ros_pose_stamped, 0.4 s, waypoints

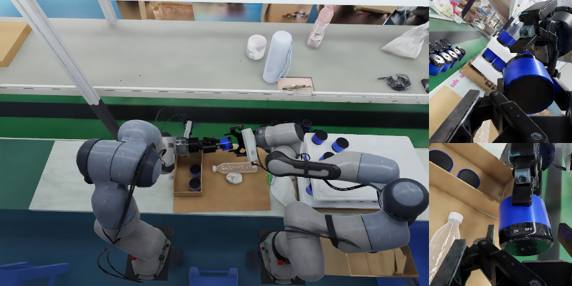R 429 -47 230, 17 78 -61, 78 27 56, 78. L 424 -25 228, 7 -100 1, -77 -5 64, 59. Camera -101 7 1218, 47 1 -88, 3 -100 1
right_pose: {position: {x: 0.4287, y: -0.0467, z: 0.2298}, orientation: {x: -0.428, y: -0.788, z: -0.425, w: 0.125}}
right_gripper: {position: 0.0776}
left_pose: {position: {x: 0.4239, y: -0.0246, z: 0.2278}, orientation: {x: 0.647, y: -0.275, z: 0.327, w: 0.632}}
left_gripper: {position: 0.0594}

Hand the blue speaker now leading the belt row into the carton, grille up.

right_pose: {position: {x: 0.4297, y: -0.0467, z: 0.2308}, orientation: {x: -0.427, y: -0.788, z: -0.425, w: 0.125}}
right_gripper: {position: 0.0878}
left_pose: {position: {x: 0.4254, y: -0.0218, z: 0.2285}, orientation: {x: 0.648, y: -0.272, z: 0.330, w: 0.630}}
left_gripper: {position: 0.0190}
